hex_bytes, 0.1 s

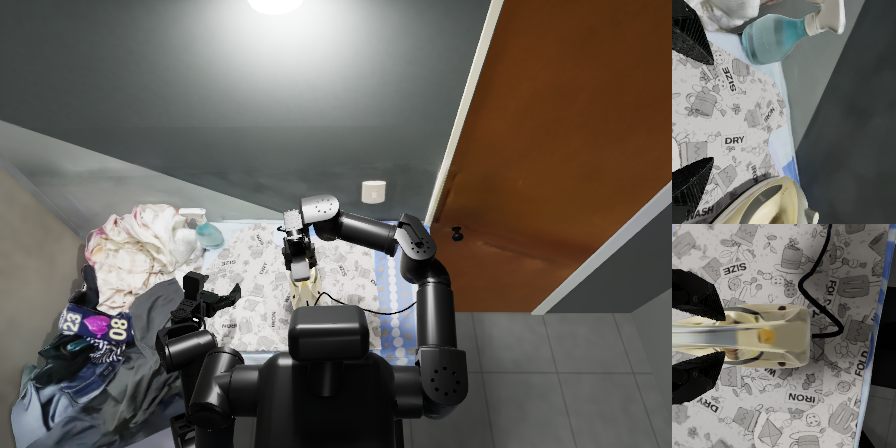R -127 1187 551, 0 100 0, -99 0 -16, 36. L -369 1201 525, 22 56 80, 96 1 -27, 95. Camera 1332, -1 86 51, 100 2 0

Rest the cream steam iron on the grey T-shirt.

7FF7FC8118097FE7FCFFF800800800800800800000
